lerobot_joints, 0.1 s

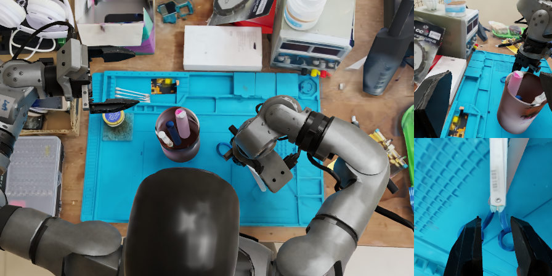R joints -75 -42 66 -4 -43 -70 63, 222 -65 18, 7 5 -100, -73 69 -1, 26. L joints -57 87 -56 9 -83 -5 -68, 292 135 189, 19 -97 -16, -98 -20 8, 80. Camera 0 -13 955, 26 2 -97, 8 -100 0
{"right_j1.pos": -74.6, "right_j2.pos": -41.7, "right_j3.pos": 66.1, "right_j4.pos": -4.1, "right_j5.pos": -42.9, "right_j6.pos": -69.8, "right_j7.pos": 62.7, "right_grip.pos": 32, "left_j1.pos": -56.8, "left_j2.pos": 87.3, "left_j3.pos": -56.2, "left_j4.pos": 8.8, "left_j5.pos": -82.9, "left_j6.pos": -5.0, "left_j7.pos": -67.5, "left_grip.pos": 100}

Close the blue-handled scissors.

{"right_j1.pos": -74.1, "right_j2.pos": -41.4, "right_j3.pos": 65.8, "right_j4.pos": -3.8, "right_j5.pos": -43.8, "right_j6.pos": -70.2, "right_j7.pos": 62.1, "right_grip.pos": 0, "left_j1.pos": -56.8, "left_j2.pos": 87.3, "left_j3.pos": -56.2, "left_j4.pos": 8.8, "left_j5.pos": -82.9, "left_j6.pos": -5.0, "left_j7.pos": -67.5, "left_grip.pos": 100}
